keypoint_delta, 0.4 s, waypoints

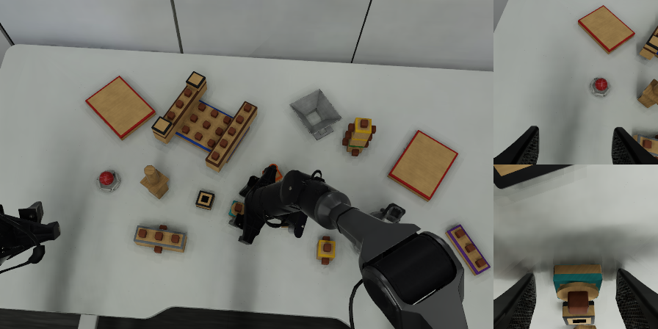R -11 927 309, -48 86 16, -32 0 -95, 57. L -338 688 225, -3 73 68, 100 -1 6, 51. Camera 943, 0 92 40, 100 0 0

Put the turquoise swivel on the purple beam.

R498500500481499445518500553 L500500500505500500496500500
